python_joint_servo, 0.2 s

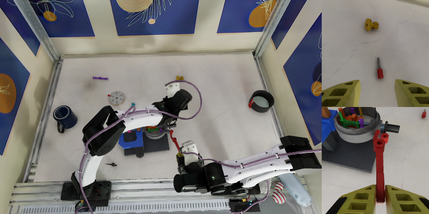R joints 96 62 27 -31 53 65, 114 -90 109, 77 32 -55, 36 -93 -5, 8. L joints -55 120 83 -4 -31 -44, 389 -94 110, 79 -23 -57, -7 -96 28, 36. Camera -175 -7 977, 51 0 -86, -3 -100 -1
right.servo_j([1.684, 1.082, 0.473, -0.537, 0.932, 1.131])
right.gripper.move(0.008)
left.servo_j([-0.957, 2.091, 1.451, -0.077, -0.541, -0.772])
left.gripper.move(0.036)

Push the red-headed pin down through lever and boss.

right.servo_j([1.688, 1.080, 0.478, -0.565, 0.945, 1.127])
right.gripper.move(0.000)
left.servo_j([-1.006, 2.250, 1.601, -0.181, -0.696, -0.760])
left.gripper.move(0.037)
